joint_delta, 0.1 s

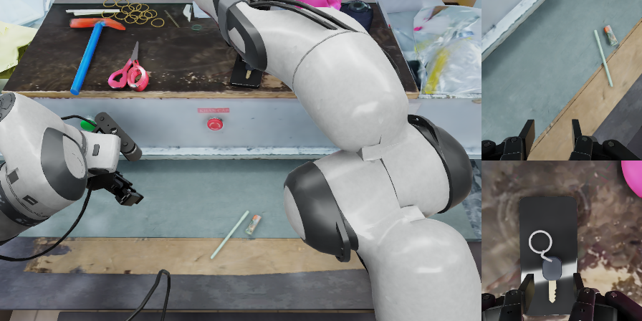R joints 26 37 -12 -53 4 97 25, 724 -17 369, 13 -3 -99, -17 -99 1, 44. L joints 1 -25 6 -154 -23 138 70, 427 247 239, 20 -29 -94, -75 -66 4, 43. Camera -2 7 933, 59 0 -80, 0 -100 0

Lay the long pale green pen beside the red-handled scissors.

R504422503400502528476499 L482514460475485557440495
